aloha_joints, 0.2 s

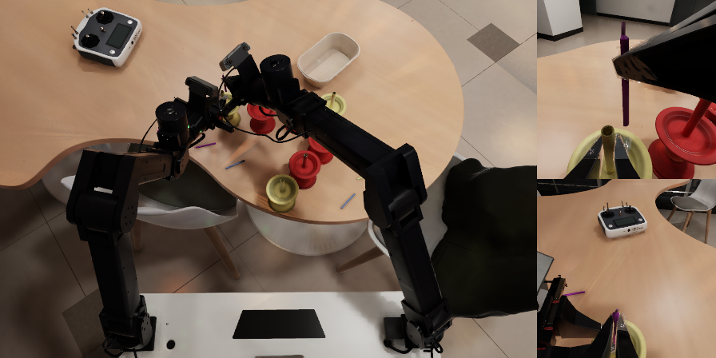R joints 34 134 112 2 -15 -3, 538 111 174, 58 73 -36, 77 -64 -7, 3. L joints -13 120 62 46 21 4, 541 132 105, 82 -52 -24, -53 -85 3, 9. Camera -43 12 902, 41 1 -91, -1 -100 -1
[-0.225, 2.086, 1.085, 0.794, 0.363, 0.067, 0.11, 0.590, 2.343, 1.948, 0.038, -0.268, -0.057, 0.04]

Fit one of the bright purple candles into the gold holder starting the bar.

[-0.225, 2.086, 1.085, 0.794, 0.363, 0.067, 0.00, 0.595, 2.353, 1.953, 0.108, -0.290, -0.144, 0.00]
